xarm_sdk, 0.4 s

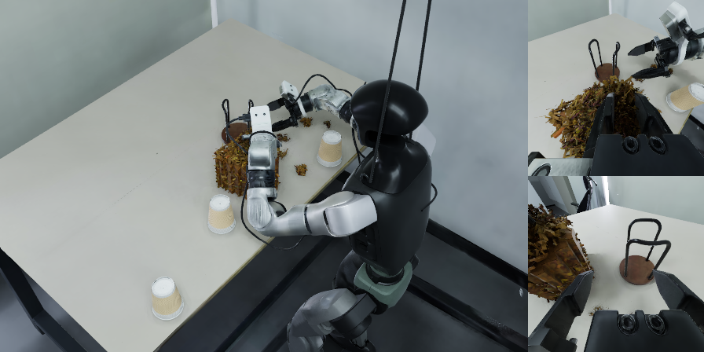R 436 -132 99, 62 70 -37, 74 -67 -3, 82. L 371 -20 159, 61 -58 -54, -68 -73 3, 25. Camera -321 786 1145, 44 -52 -73, -76 -65 0
right.set_servo_cartesian([436.4, -131.9, 99.3, -174.9, -68.5, 43.1])
right.set_gripper_position(850)
left.set_servo_cartesian([370.7, -19.5, 159.4, 176.7, -57.4, -40.0])
left.set_gripper_position(263)

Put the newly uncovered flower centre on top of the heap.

right.set_servo_cartesian([436.1, -131.9, 99.1, -174.8, -68.4, 43.0])
left.set_servo_cartesian([370.6, -22.1, 159.5, 178.7, -57.6, -42.2])
left.set_gripper_position(332)
